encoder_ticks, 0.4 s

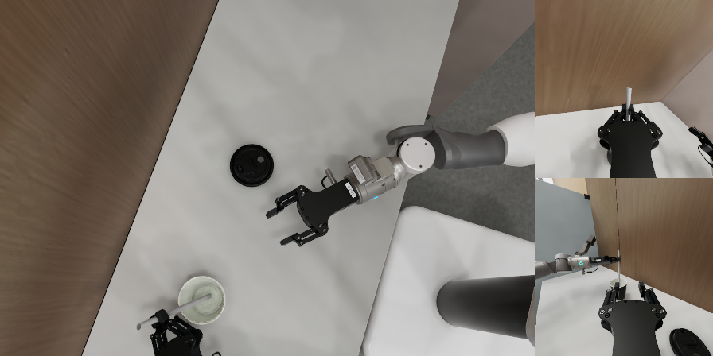R joints 15 17 -30 -95 23 4 15, 528 31 184, 70 70 10, 71 -71 0, 44. L joints -32 28 11 -64 -53 20 -35, 670 229 184, 80 -60 -1, -52 -71 46, 8. Camera 517 133 1058, 6 -19 -98, -95 -30 0
2214,2238,1709,966,2307,2089,2221,44,1684,2368,2174,1324,1445,2280,1650,8

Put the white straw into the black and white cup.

2214,2238,1709,966,2307,2089,2221,45,1686,2361,2182,1353,1454,2255,1633,1
